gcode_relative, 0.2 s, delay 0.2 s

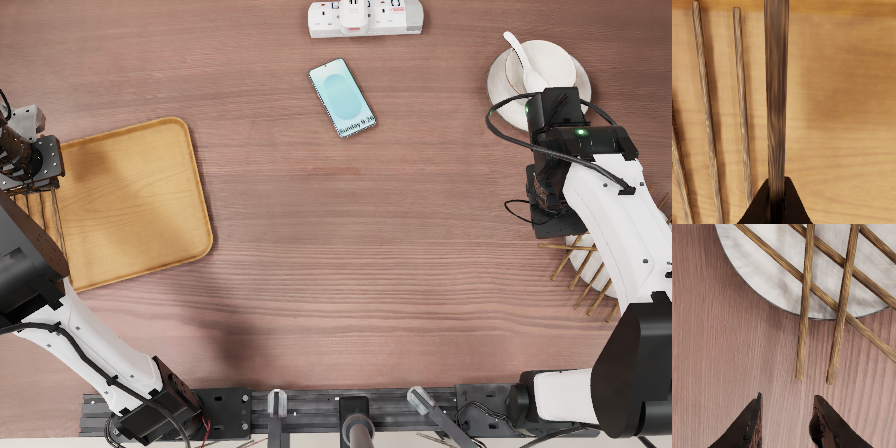R 276 -293 102, 4 -30 -95, -100 -2 -4, 20. L 353 476 49, 3 1 -100, 29 -96 0, 5. Camera 16 18 889, 30 1 -95, -1 -100 -1

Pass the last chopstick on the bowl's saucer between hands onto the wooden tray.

T1 G91 G1 X-0.6 Y-1.3 Z-5.5 A0.0 B-0.2 C0.1 S19.7
T2 G91 G1 X0.3 Y0.1 Z-3.5 A0.1 B-0.4 C0.0 S0.0
